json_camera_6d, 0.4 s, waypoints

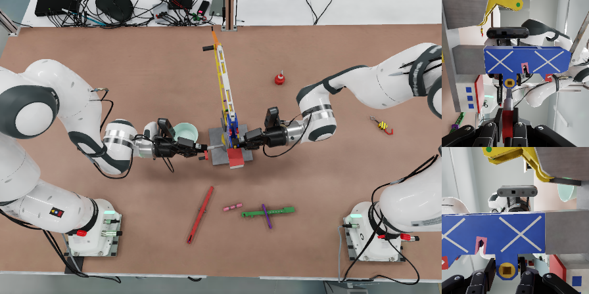R 55 -11 941, -98 19 -5, 3 40 92, 35. L -60 6 942, 99 3 -13, -11 -40 -91, 16. Camera 1060, -3 -38 -93
{"right": {"position": [0.055, -0.011, 0.941], "rotation": [-0.191, -0.899, 0.394, 0.027, 0.396, 0.918], "gripper": 0.035}, "left": {"position": [-0.060, 0.006, 0.942], "rotation": [0.084, -0.915, 0.394, -0.106, -0.402, -0.910], "gripper": 0.016}}

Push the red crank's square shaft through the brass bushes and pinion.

{"right": {"position": [0.054, -0.012, 0.942], "rotation": [-0.190, -0.900, 0.393, 0.027, 0.395, 0.918], "gripper": 0.000}, "left": {"position": [-0.044, 0.003, 0.940], "rotation": [0.101, -0.910, 0.402, -0.096, -0.411, -0.907], "gripper": 0.000}}
